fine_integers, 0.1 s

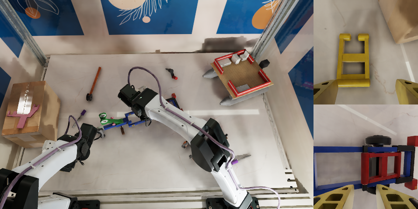R 378 -6 93, 44 -20 -88, 32 -88 36, 23. L 201 364 45, 14 66 -74, 99 -16 5, 61. Camera -37 -10 905, 48 -1 -88, -2 -100 0
37829,-561,9265,27259,5691,5730,2323,20086,36399,4469,-19461,-16915,-8036,6141

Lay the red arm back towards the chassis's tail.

37830,-562,9264,27259,5691,5729,2284,18377,37384,4245,-19050,-16478,-7792,6122
